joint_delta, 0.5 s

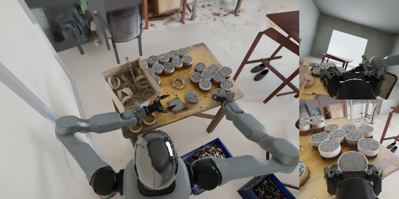R joints -116 -5 64 97 103 -11 19, 572 -535 39, 77 -15 -62, -19 -98 0, 87. L joints 151 51 -96 -107 -97 -28 10, 464 -157 205, 29 -95 8, -93 -26 27, 100. Camera -108 15 1159, 53 -3 -85, -9 -100 -3

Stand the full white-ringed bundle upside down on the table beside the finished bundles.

R491492496494504512497479 L500500500500500500500501
